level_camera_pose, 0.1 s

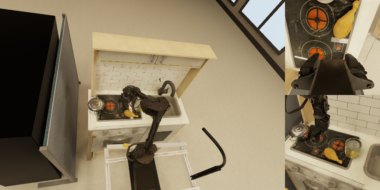R 86 812 523, -12 99 -3, 31 1 -95, 56. Camera 968, 20 78 60, 97 -25 0
R522703381488599497531501405056

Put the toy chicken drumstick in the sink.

R530708379496600498506499400056
